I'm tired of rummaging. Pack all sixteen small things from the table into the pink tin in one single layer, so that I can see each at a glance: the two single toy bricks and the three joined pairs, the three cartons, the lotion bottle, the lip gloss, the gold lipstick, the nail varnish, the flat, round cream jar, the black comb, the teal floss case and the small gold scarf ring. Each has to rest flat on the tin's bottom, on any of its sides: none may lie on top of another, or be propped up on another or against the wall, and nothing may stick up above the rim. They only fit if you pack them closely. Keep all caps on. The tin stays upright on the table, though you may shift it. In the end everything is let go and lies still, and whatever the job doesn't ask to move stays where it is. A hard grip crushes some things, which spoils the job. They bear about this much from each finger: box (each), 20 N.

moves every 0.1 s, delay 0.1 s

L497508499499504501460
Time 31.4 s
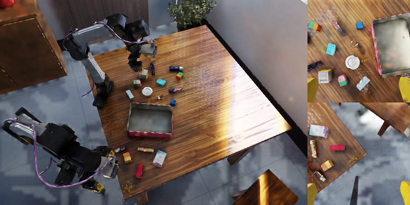C557 R458696302544589489474501403093 L491694437544589488473500404093

L494516499498508503460
L484539500500517506468
L476553502502524507489
L469564502506531507494
L470565503508535506500
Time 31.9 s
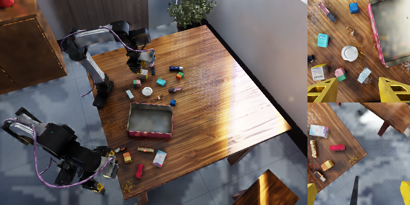C557 R458696302544589489474501403093 L484710438530594485461498408044

L472567503510537505500
L474568504511538505500
L474568506512537504500
L474567507514537503500
L477551505511530502500
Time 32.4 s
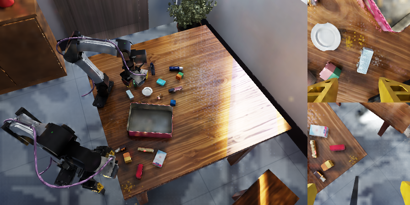C557 R458696302544589489474501403093 L469741439507599487428496431044

L481536503508525502500
L493516503504515499500
L497506502503510498500
L499500501502506498500
L497500501501504499500
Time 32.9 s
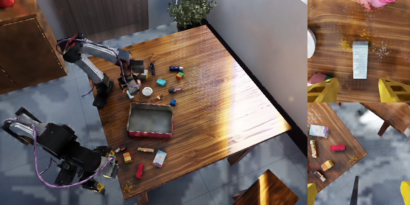C557 R458696302544589489474501403093 L464753440502600493414498449044

L496500501
L495500501
L495500501
L495500501
L496501501
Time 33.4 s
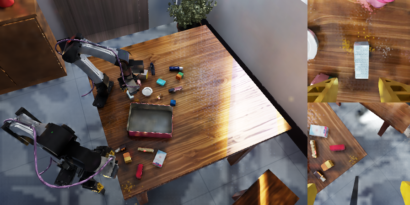C557 R458696302544589489474501403093 L464753440504600493413500451044

L496501500
L497500500
L497500500
L497500500
L497500500
L497500500
L497500500
L498500500
hold
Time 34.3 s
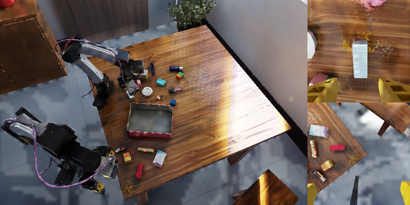C557 R458696302544589489474501403093 L464753440503600493412499452044

hold
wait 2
L502503500
L504507500500499499500
L505516501500499498500
L507523501500498497500
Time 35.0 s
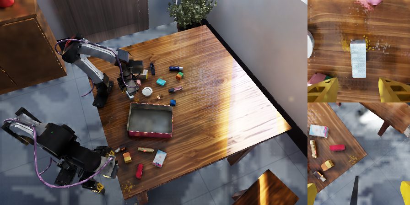C557 R458696302544589489474501403093 L463754440502600493412498452044

L511520501500499496500
L514517501500499494500
L515515501500499494500
L513516501500498495500
L512514501500498495500
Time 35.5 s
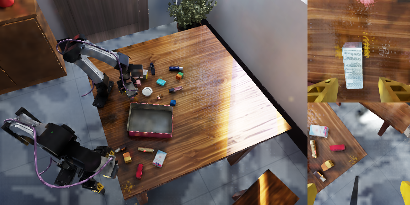C557 R458696302544589489474501403093 L461761440500600493412497452044

L513511501500498495500
L510509501500498496500
L508509501500498497500
L505509501500498498500
L505508501
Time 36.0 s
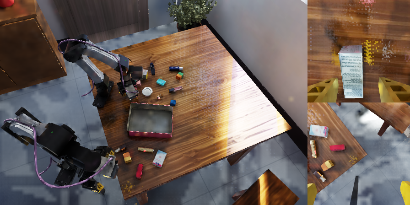C557 R458696302544589489474501403093 L461764440500600493412497452044

L507505501
L509504501500498497500
L509503501500498497500
L509503501500498497500
L509503501500498497500
